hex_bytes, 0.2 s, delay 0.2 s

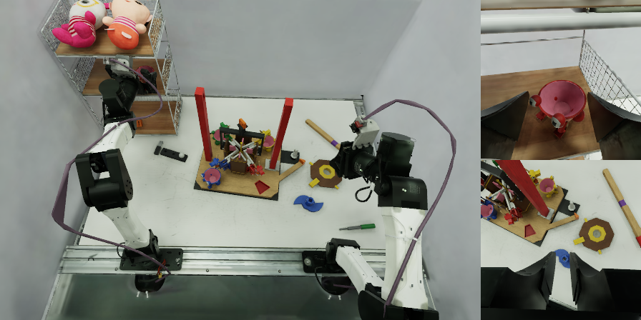R 302 658 390, -30 56 77, 95 8 30, 20. L -329 648 738, 16 -13 98, 99 -1 -17, 86. Camera 953, 2 86 51, 100 -3 0

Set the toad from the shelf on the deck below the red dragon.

800800800800800800C5D8008008008008008007BC
